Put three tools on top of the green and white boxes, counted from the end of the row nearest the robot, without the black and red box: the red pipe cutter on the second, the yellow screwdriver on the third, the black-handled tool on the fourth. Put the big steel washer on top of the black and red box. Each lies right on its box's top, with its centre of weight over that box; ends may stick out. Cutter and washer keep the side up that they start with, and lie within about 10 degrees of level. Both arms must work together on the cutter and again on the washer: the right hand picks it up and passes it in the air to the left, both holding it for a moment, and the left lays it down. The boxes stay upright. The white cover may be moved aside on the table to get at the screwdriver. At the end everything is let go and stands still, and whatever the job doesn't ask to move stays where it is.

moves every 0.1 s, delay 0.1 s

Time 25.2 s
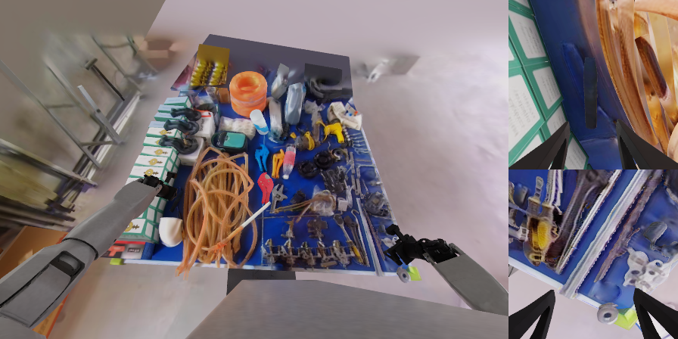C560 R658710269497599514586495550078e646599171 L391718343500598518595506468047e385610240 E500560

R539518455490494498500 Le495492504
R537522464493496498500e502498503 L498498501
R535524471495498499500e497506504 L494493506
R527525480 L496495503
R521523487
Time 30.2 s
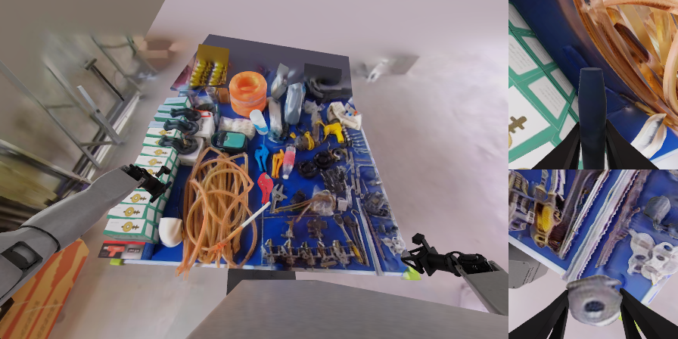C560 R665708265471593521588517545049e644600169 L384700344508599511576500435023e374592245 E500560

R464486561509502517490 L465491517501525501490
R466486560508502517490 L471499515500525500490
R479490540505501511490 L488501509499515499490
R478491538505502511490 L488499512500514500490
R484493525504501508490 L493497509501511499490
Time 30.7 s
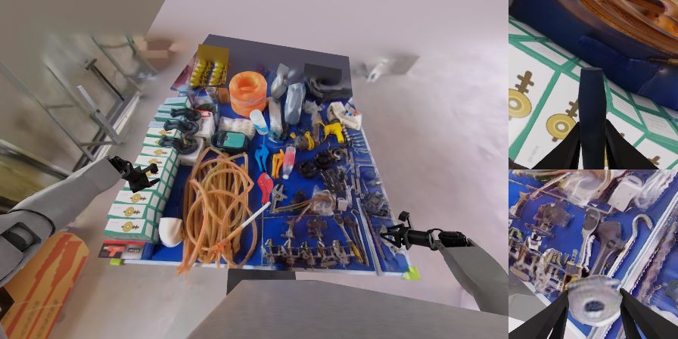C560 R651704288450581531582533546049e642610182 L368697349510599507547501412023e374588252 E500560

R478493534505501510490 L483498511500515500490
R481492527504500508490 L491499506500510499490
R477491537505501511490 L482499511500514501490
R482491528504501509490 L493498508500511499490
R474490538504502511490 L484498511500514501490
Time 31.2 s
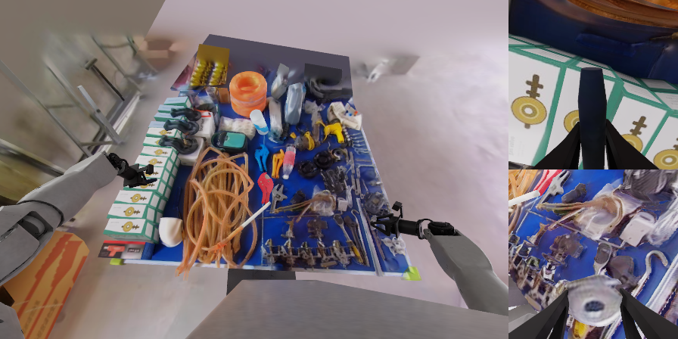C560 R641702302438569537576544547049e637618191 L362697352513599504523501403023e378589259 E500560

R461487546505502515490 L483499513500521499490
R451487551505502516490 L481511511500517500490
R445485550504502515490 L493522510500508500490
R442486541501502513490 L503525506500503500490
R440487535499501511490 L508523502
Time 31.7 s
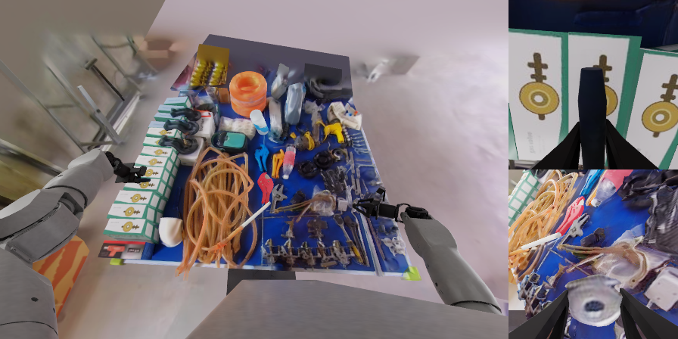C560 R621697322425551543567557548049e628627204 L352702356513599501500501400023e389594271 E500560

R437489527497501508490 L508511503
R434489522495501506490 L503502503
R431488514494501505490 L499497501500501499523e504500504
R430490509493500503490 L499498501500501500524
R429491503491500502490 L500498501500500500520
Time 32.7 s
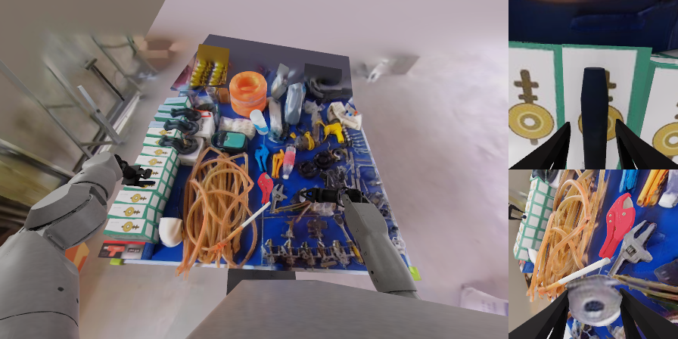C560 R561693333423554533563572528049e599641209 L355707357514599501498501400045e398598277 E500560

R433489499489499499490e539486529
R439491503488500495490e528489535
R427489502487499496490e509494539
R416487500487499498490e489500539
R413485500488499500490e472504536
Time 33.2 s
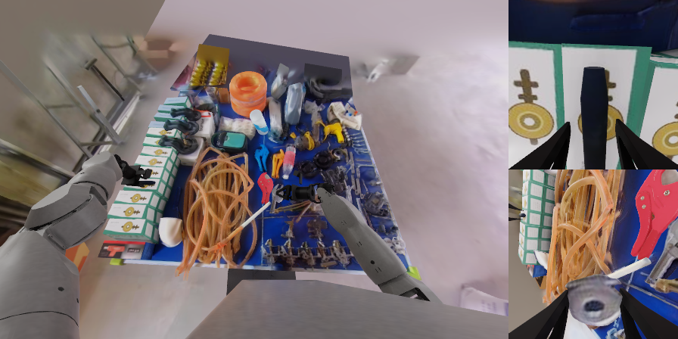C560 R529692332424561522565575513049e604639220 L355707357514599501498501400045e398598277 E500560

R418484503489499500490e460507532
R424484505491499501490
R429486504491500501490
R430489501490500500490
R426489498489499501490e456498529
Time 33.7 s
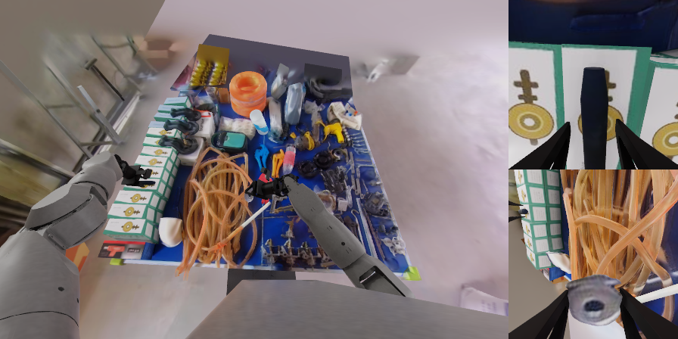C560 R493689333426566510567575498049e585642233 L355707357514599501498501400045e399598277 E500560

R434487499491499501490e470494532
R451487505495500501490
R481490511
R496497505e499497508
R502500500e505498504
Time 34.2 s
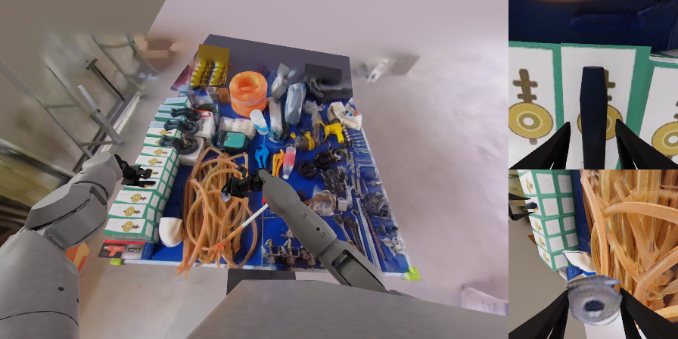C560 R469685332425566501565575491049e571641242 L355707357514599501498501400045e399598277 E500560

R504501500
R501498502
R500497502
R500497501
R500498501
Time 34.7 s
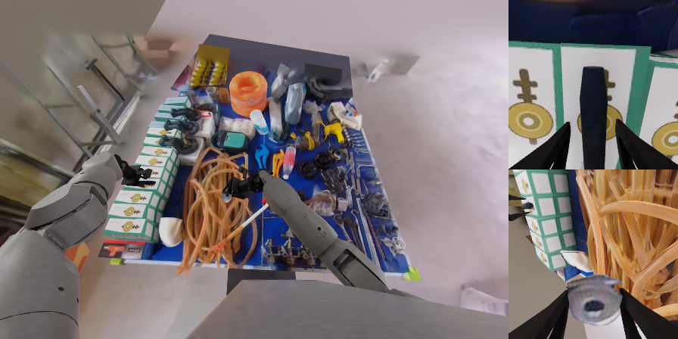C560 R470686332425567501566574490049e572641243 L355707357514599501498501400045e398598277 E500560

R499498500
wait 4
L501489500
L501483500
L498470499
L500466495
L503469493501498501500
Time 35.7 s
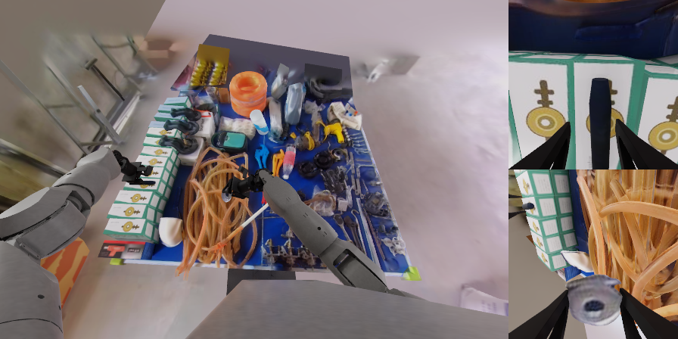C560 R470686332425566501566574490049e572641243 L359700358515599500497501400045e389594271 E500560

L515467494
L514476494
L522485493506496499508
L523493491508493500508
L532495479509492499505
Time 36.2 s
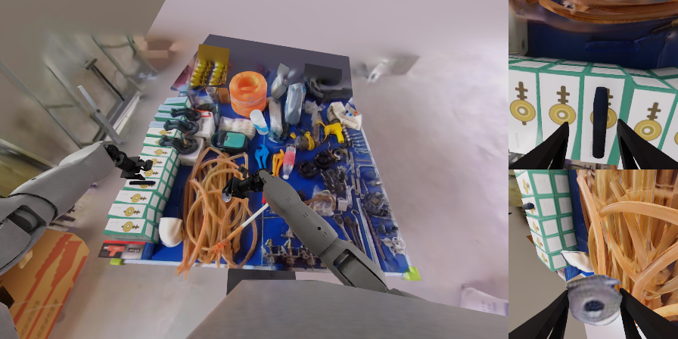C560 R470686332425566501566574490049e572641243 L368688358515599508502508400050e375585258 E500560

L522497481507493500500
L528496478509491499507
L521496486508492500507
L535496480509492498505
L522499485508493500500
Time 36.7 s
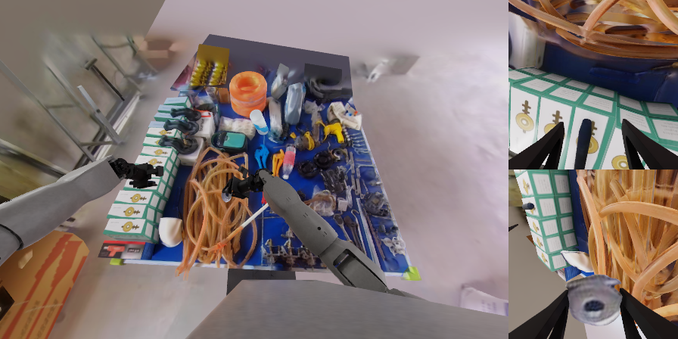C560 R470686332425566501566574490049e572641243 L383686351514595527517525405058e366579243 E500560

L534499477509492499508
L521499484507493500507
L534499478508492499500e495498479
L522498487508493500500e498500484
L540497480513489499506e498501481
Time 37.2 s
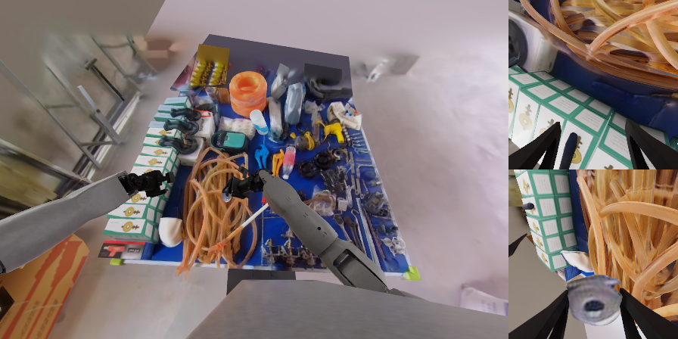C560 R470686332425566501566574490049e572641243 L395685346510589544530539413064e363576235 E500560

L555502468513487498506
L539506470506493498500
L541503474507493498505
L545493482515488500505
L562493473515488498500
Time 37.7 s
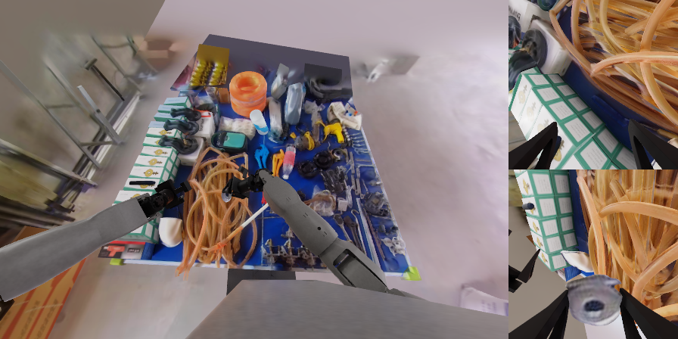C560 R470686332425566501566574490049e572641243 L413683337499576565546558433071e364580228 E500560

L573503463512489496500
L570504463511489496500e527551479
L567500468512489497500e534556475
L567495468514488497500e543561469
L573496464515487497500e555568461
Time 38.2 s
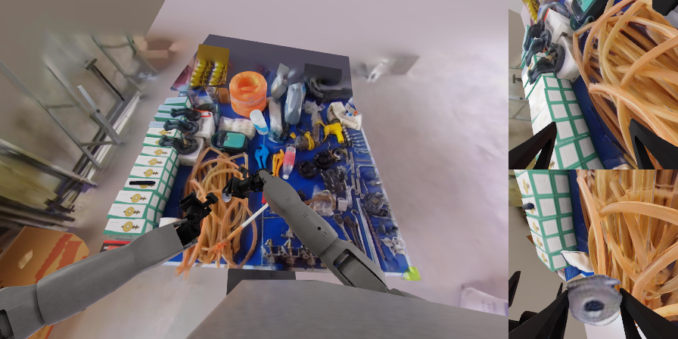C560 R470686332425566501566574490049e572641243 L439681325489560579557569456073e372597222 E500560

L579496461516486496500e571574452
L583495458517484497500e596581429
L575497473516485497500e600575434
L569501485514486498500e603568443
L554503488510488499500e587554453
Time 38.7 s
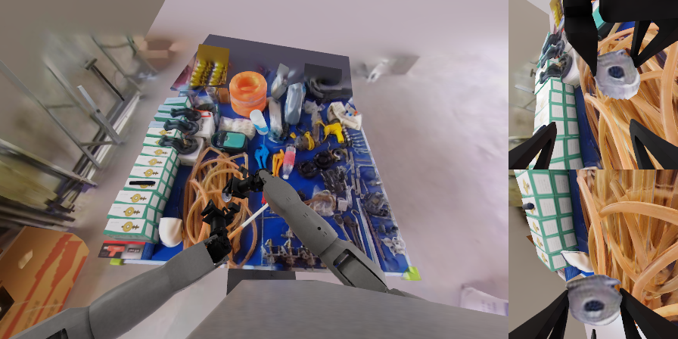C560 R470686332425566501566574490049e572641243 L463679317480545587564573477073e391619208 E500560

L541503490507490499500e570540463
L530502491505492499500e553528472
L519502492502495499500e535516481
L509503494
hold
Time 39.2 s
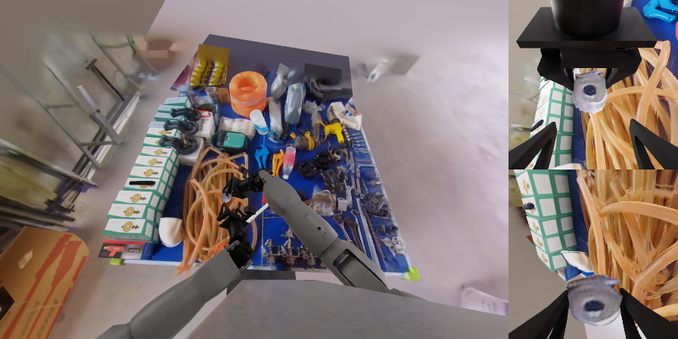C560 R470686332425566501566574490049e572641243 L476680313473539588567573488073e411631198 E500560

L495498502
L496498502
L497498501
L498498501
L499498501
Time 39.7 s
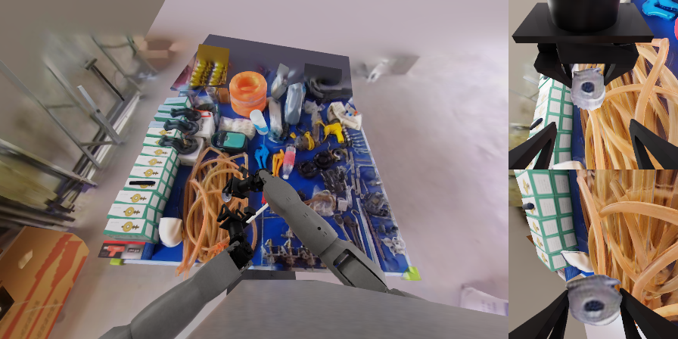C560 R470686332425566501566574490049e572641243 L475680313473539588567573488073e411631197 E500560

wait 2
L495502511
L491505522
L488505528e513506503
L490504527e518508499
L496506517
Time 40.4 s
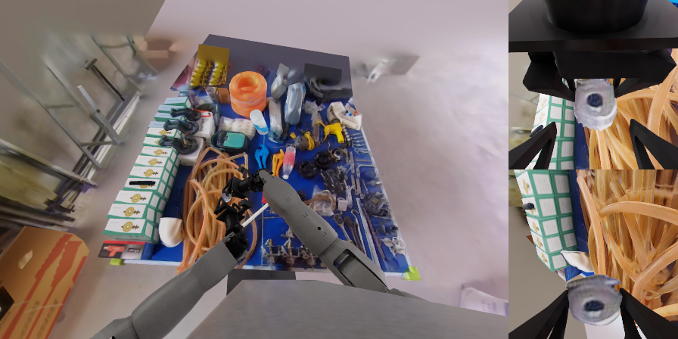C560 R470686332425566501566574490049e572641243 L471682321473539588566574487073e412632200 E500560

L504513509
L501506507500500500460e512504497
L500499505501500500460e511503495
L503499499501499499460
L503499497501500500460
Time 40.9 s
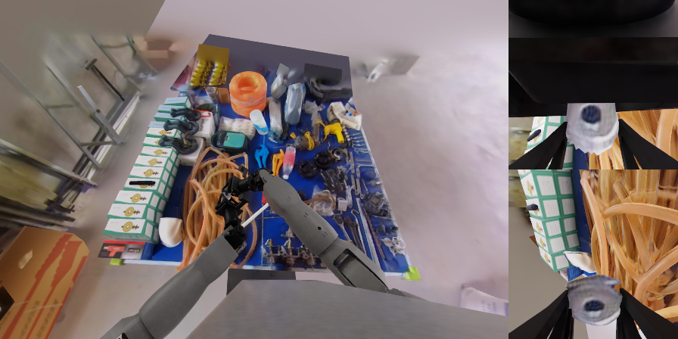C560 R469685333424565502565575490049e572641243 L469685328472538588566574488049e417635200 E500560

L503499498500500500460
L502498498500500500460
L502499498
L501499499
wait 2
R501499501500500499527
R501499501500500499527
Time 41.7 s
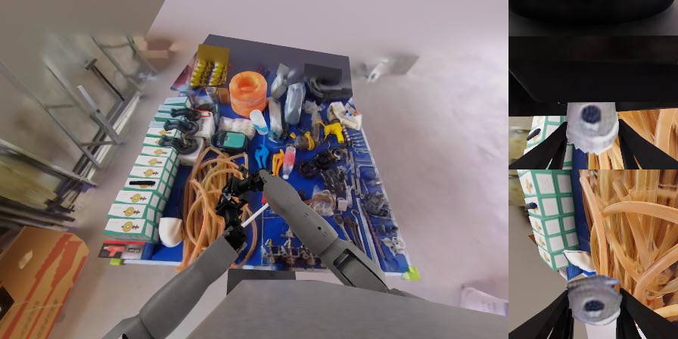C560 R469685332425566501565575490050e572641243 L469685327472539588566574489049e418635199 E500560

R500499500500500500523
R498496500500500501505
R498497500
R498497500
R499498500
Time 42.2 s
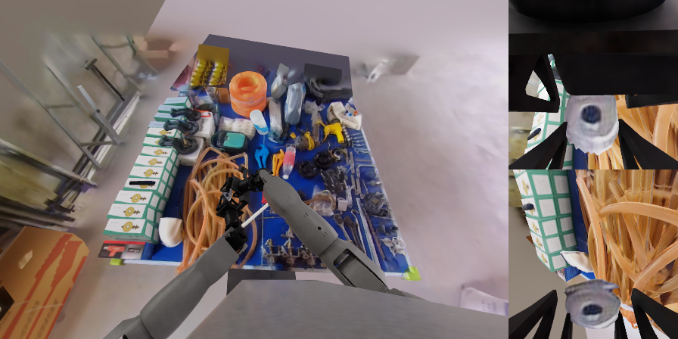C560 R470686332426567501566574490074e573641243 L470685327472538588566575489049e418635199 E500560

R510489500
R521481500
R534481504504503496500e541495503 Le511502490
R545492506507505490500e552492504 Le514502488
R548511508511508483506e548492502 L504494484
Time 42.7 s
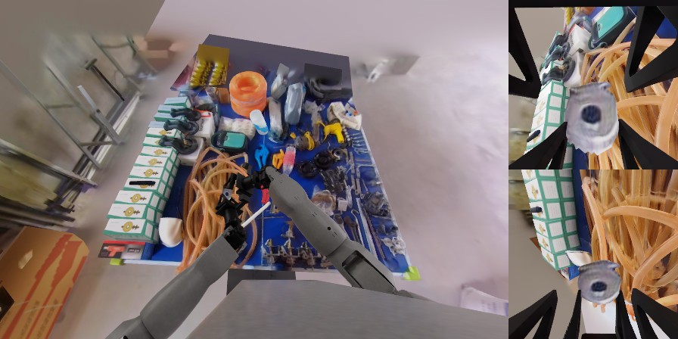C560 R476679333427568505568573490074e579641242 L469684328471538588565575489049e419635197 E500560

R544520514514510480506 L511493468500500498490
R537522515515511480506 L486492463503494495490e515491450
R527522509514510482500 L463497464505489492490e522489440
R526523506513510482506 L441502466507483489490e527487438
R529525506512510481500 L433508465508480487490e531486441
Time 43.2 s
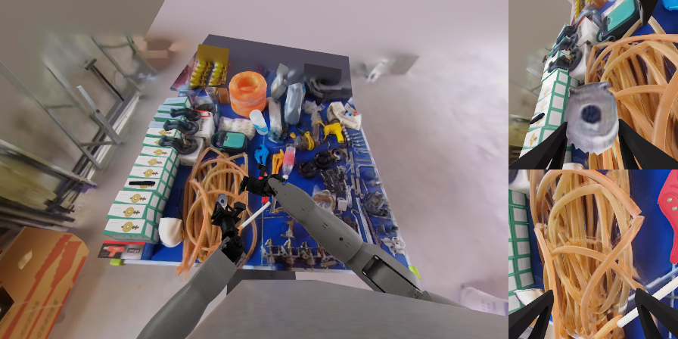C560 R495687340454582533585551491081e592639241 L466682318468537587570571496049e423634185 E500560

R532527508512510481506 L426510465508479486490e535486446
R533529510512510480500 L424511466508479486490e536487454
R528542511507507480500 L431511467507480487490
R523555512501505480500e469504504 L439512469507482487490
R514558514497503484500e458503509 L441510471507484488490e534494479
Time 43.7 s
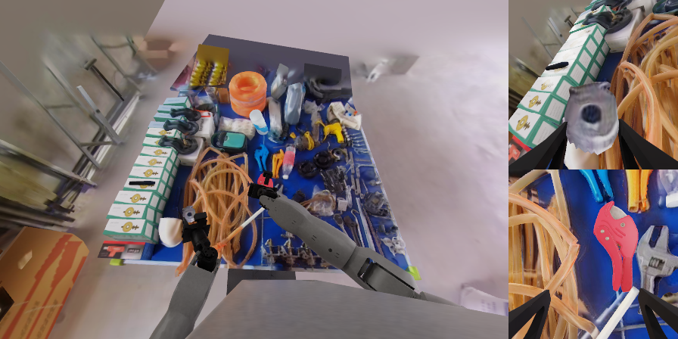C560 R513707344495584554597517483088e589640239 L429686303446536576581548534049e436628163 E500560

R504555512494501488500 L438509470507484490490e538495482
R496546506495499494500 L438511464507482489490
R497535505498499497500 L443513462507483488490
R498516504e481500499 L443514462506484490490
R500504502e487501495 L440510462507484491490e522498495
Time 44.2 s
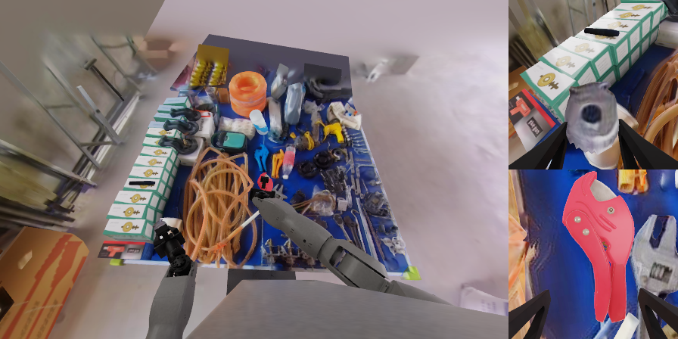C560 R516731349509586549598501481088e574640245 L400691290433540562573523564049e448627157 E500560

R498499498 L441511462507485491490e521500498
R494501494 L445513461507484490490
R495501495 L447517470505488492490
R496500497 L444517479504491495490
R498500499e492501494 L446519492502495498490
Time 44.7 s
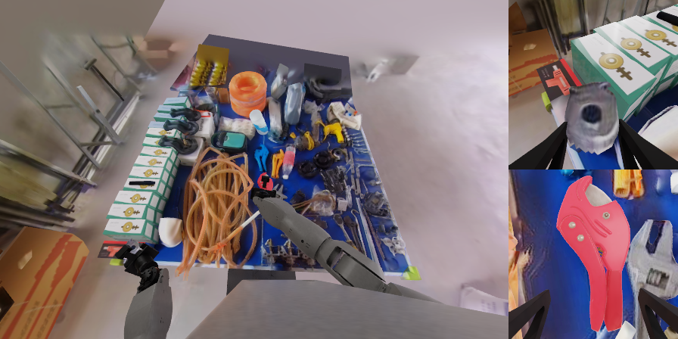C560 R517731350510586550598500481088e572641244 L372699274426548548555502583049e452628158 E500560

R498500499e492501493 L448519500501497500490
R498500497 L455517505
R499500498 L461515506
R503499502 L476506502500501503490
R503498502 L487498499500501503490
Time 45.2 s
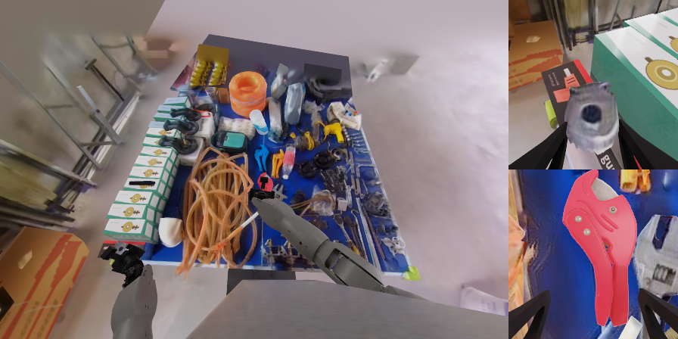C560 R515731349509587549598501481088e570641242 L352711275426550545551499586049e444633168 E500560

R501498501 L494494496
L495496495
L496496494
L495496494
L496497495
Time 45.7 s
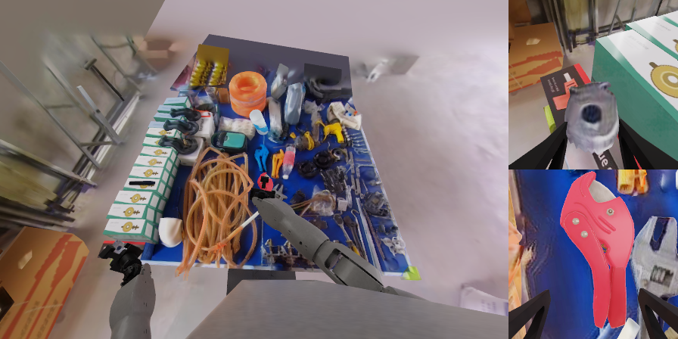C560 R515731349509586549598501481088e570641242 L350710275425549545551500586049e443634170 E500560

L499499497
hold
hold
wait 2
R500502501501501504500 L499506500
R501506503502501508500 L499514500
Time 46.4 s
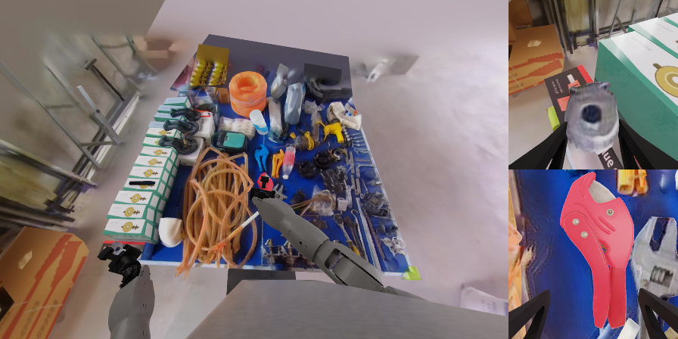C560 R515731349508586550598501481088e570641242 L350710274425548546552500585049e443634169 E500560

R503510503502501509500 L500517500
R506513501501502508500 L501515503
R508516500500502504500 L502512504
R505516500 L501509504
R503513503 L501505504
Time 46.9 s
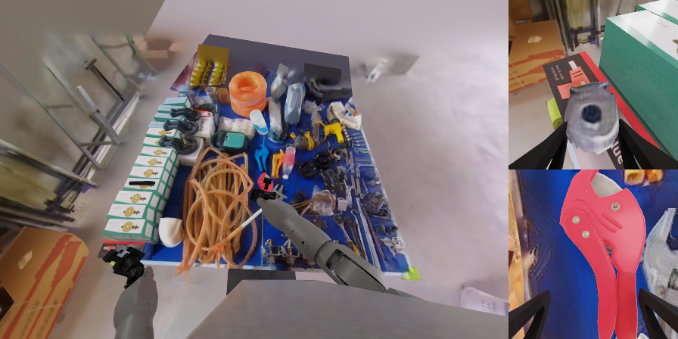C560 R516737350499586551597513480088e570641242 L349718273424548545551501586049e443635172 E500560

R499508508501500498500 L502502504
R499502513500500496500e484495512 L502501503
R500499515500500495500 L503501503
R499498515500500495500 L502501503
R501498515500500495500 L502501502
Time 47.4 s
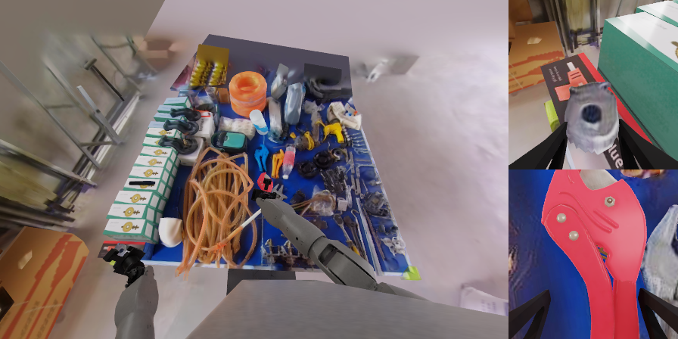C560 R517742353504586550598508479088e565640246 L349718274424547545551500586049e443635173 E500560

R503498515499500495500 L502500502
R504499515499500494500 L502500501
R502498511500500496460 L501500501500501499522
R501496507501501499460 L501500501500501499522
R500496504501500500460 L501499500500500500519
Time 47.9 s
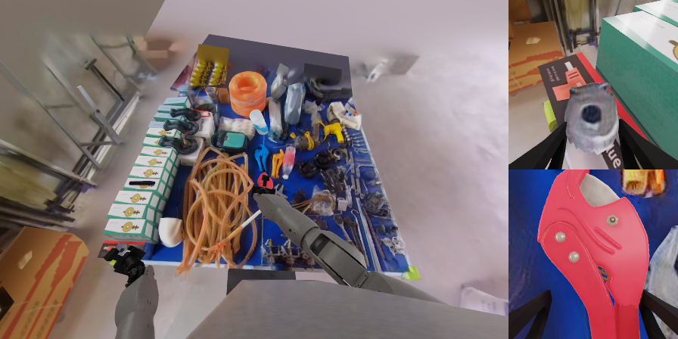C560 R518743357510587548598500480086e560637252 L350718274424547545552500586050e443635173 E500560

R500496503501500500460 L497500495
R500496503501500500460 L498499496
R501497503 L498499497
R500497503 L498499497
R500497503 L499499497
R500497503 L499499498
R500497502
R500497502
R500497502
R500498502
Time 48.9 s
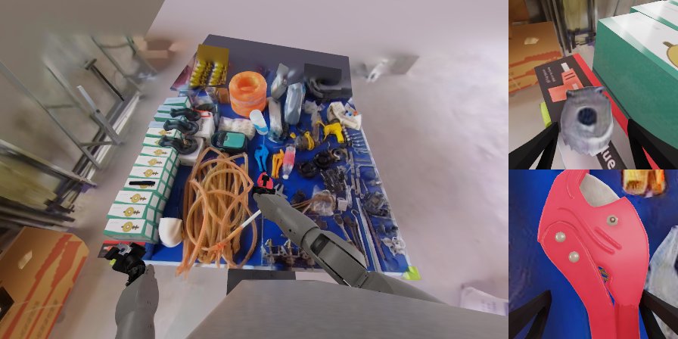C560 R518743357510587548598500480086e560637252 L350718275425547546552500585069e443635173 E500560

R500498502
R500498501
R500498501
R500498501
R499498501
R500498501
R500498501
R500498501
R499498501
R500489503504500499490 L506487497
R501480506507500499490 L513475493
R500468505506500499490 L523460494
R501462499 L530452497
R501452496501500502490 L536451514498505497500
R500445496502500505490 L538455527495509495500
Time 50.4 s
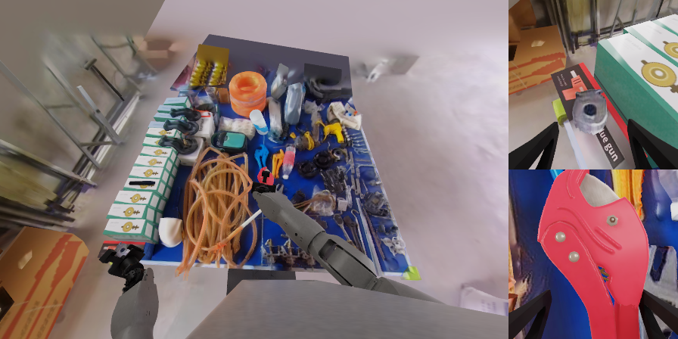C560 R518732359512583554598499479086e566639248 L356705271424548544551501586069e447631164 E500560

R498440499506499511490e518508466 L534474545490514493500
R496439501508499516490e513508464 L527486558487518492500
R489446506508498519490 L521493565486519492495e466511534
R479452511507495520490 L520491567487518492495e467513542
R479455519507495520490 L523493567487518492493
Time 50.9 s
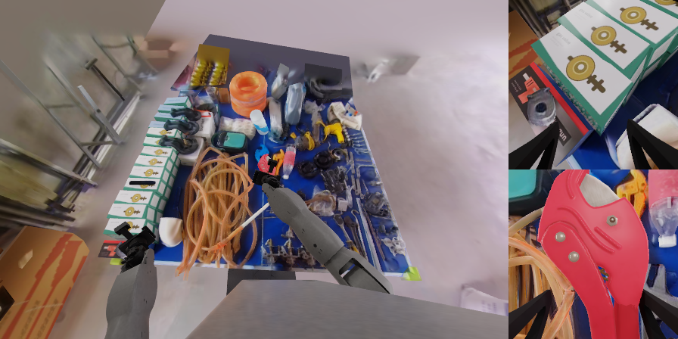C560 R517702362495578563596522481086e575643236 L372697288443568546570511571067e440631165 E500560

R482450524509497520490e497499500 L526496566487519491500
R486454523508497517490e495499501 L520494564487518491500
R486461518506498515490 L519492564486518492500
R485478507503497510490 L520497562486518492495e438487564
R488490501501498505490 L521504560485519490495e411465571
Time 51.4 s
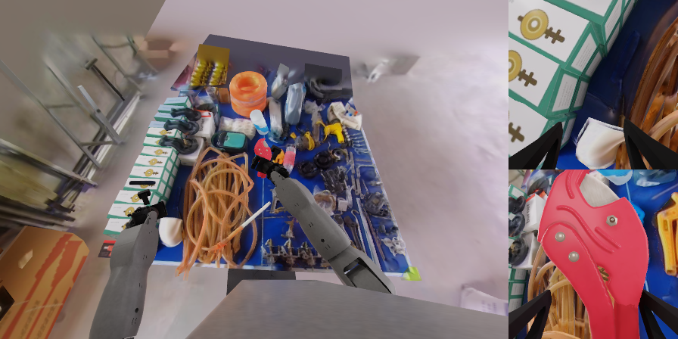C560 R510681373470564571585551490086e576642237 L387699318471588538591513540060e422635192 E500560

R492495499 L512527543482521490500e404453573
R495495500 L504549532477523490500e410448583
R495496500 L499565523477522490500e424451586
R495495500 L490574516478520490500e441457588
R496496500 L478569510483514494500e457465578
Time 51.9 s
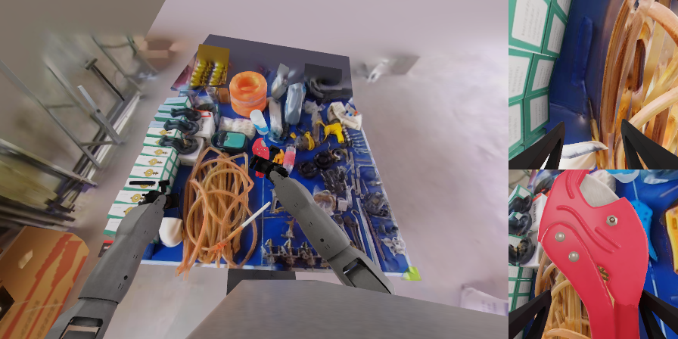C560 R508681372468563571584553491086e576642237 L399711330490596527598505518056e403628211 E500560

R497497500 L471565505487510497500e472473567
R498497500 L471547503491506499500e481479550
R499498500 L474528504494503500500e488485535
L479508507e492490521
L488494511
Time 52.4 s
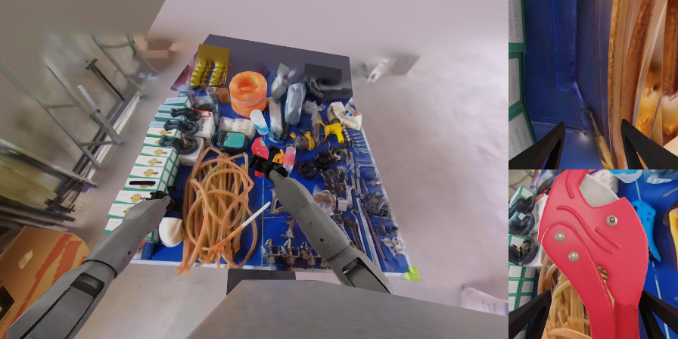C560 R507680372467562571584554492086e575642237 L394732329496599513600503507056e395622228 E500560

L500491510
L505496505
L506497504
L505497503
L504498502
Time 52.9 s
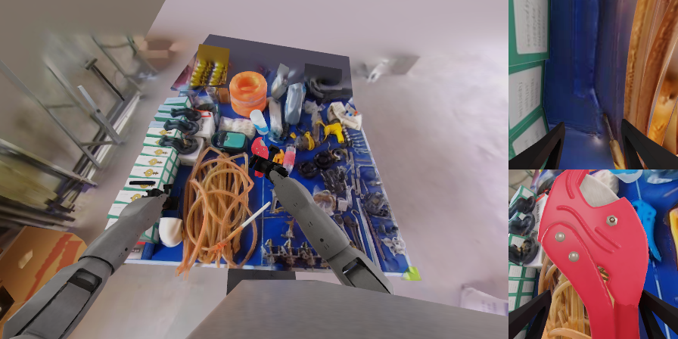C560 R507680372467562571584554492086e575642237 L390730331495599514600504508056e394620231 E500560

L502499501
hold
hold
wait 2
L503505496499496501485
L504511492498492502485
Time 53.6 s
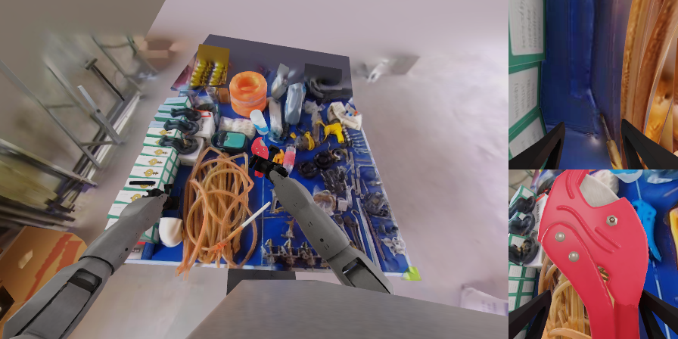C560 R507680372467562571584554492086e575642237 L391730331495599514600504507056e394620231 E500560

L509517491497491501482
L509523487496492501490e511506505
L504523491497495500495e505501510
L498517500
L489509509
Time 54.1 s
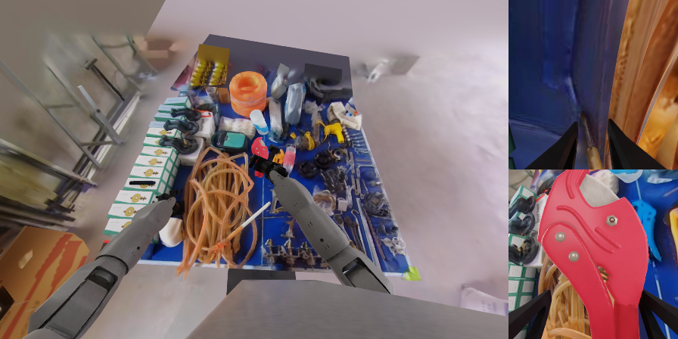C560 R507680372467562571584554492086e575642237 L396741326493599509598505519030e400625232 E500560

L493510507501498501500
L500508499500497500500
L506505494500495498500e498498499
L505503489499494498500e494496495
L500500500500500500500 B500500500
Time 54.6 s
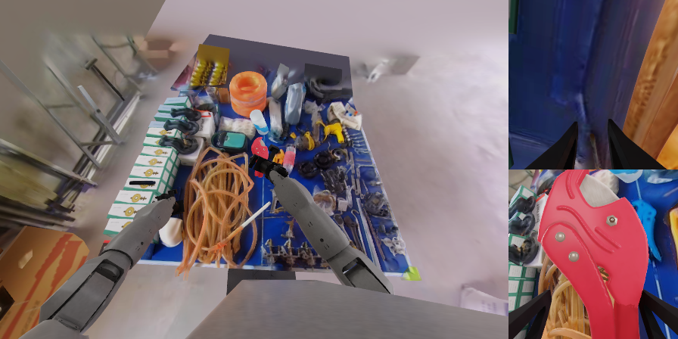C560 R507680372467562571584554492086e575642237 L394744328492599510597505525030e402625236 E500560

L500500500500500500500 B500500500
L498498500
hold
L500501497
L500500498
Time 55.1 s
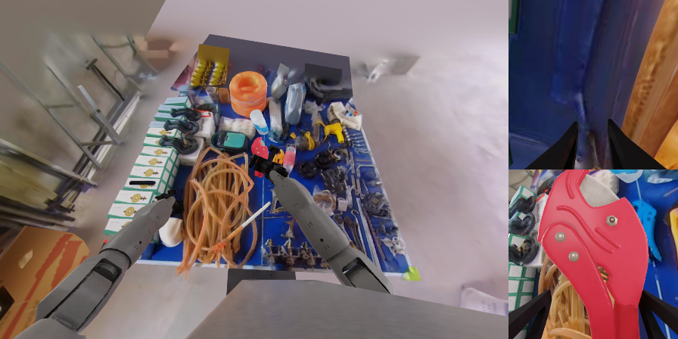C560 R507680372467562571584554492086e575642237 L394743328492599510597505525030e401624236 E500560

hold
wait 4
L500499496500498500500
L501498492499496499500
L503499488499495499500
L504500487499496499500
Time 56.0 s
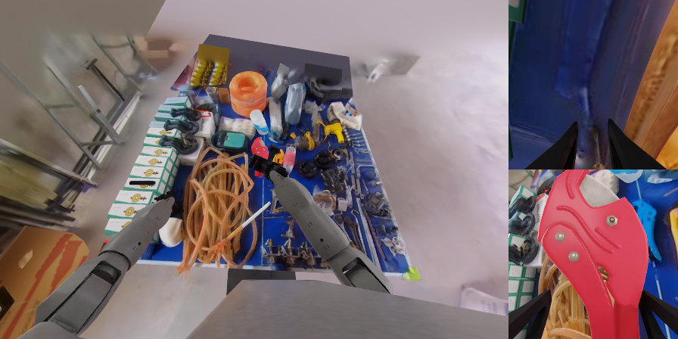C560 R507680372467562571584554492086e575642237 L393743326492599509595505529030e401625234 E500560

L504501488499496499495e493495493
L504502488499495499495e492494495
L501499494500498499472
L498498497500500500475
L497499498500500501490
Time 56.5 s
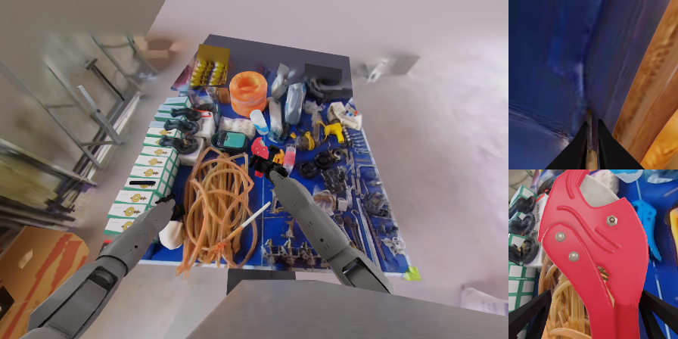C560 R507680372467562571584554492086e575642237 L396744322494600507593503536007e400624232 E500560

L498499500
L498499500
L498499500
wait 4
L497497508
L494494515
L490494529501502501497
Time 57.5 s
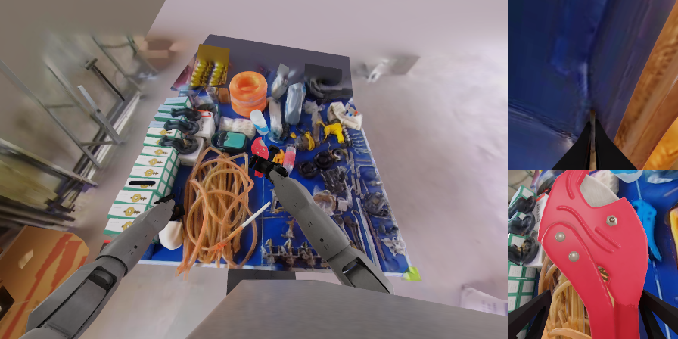C560 R507680372466562571584554492086e575642237 L395744322493600507593504536004e400624233 E500560

L488494540501502502497
L491494547501503502497
L497494550502503500497e516493549
L501495549501505500497
L500494550501507499497
